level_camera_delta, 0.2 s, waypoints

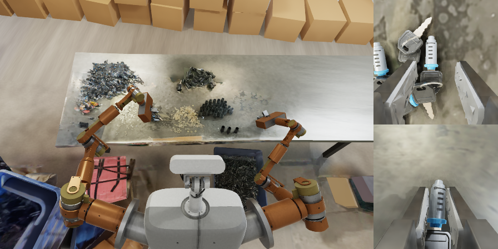R 501 1251 756, -28 76 58, 90 0 44, 12. L -181 1227 741, 29 96 0, -1 0 -100, 26. Camera 1284, 2 87 49, 100 -2 0

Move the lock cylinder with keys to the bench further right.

R500509499500499501494 L499498502500500500499
